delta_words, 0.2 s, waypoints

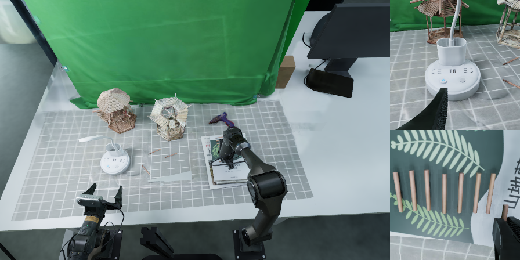R 155 948 439, -2 100 0, 25 1 -97, 3. L -332 885 281, 8 28 96, 100 1 -9, 100. Camera 1025, 2 84 54, 100 -2 0

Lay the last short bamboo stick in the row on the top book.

R right 24 down 14 near 1 cw 3 tipright 1 close 3 L right 0
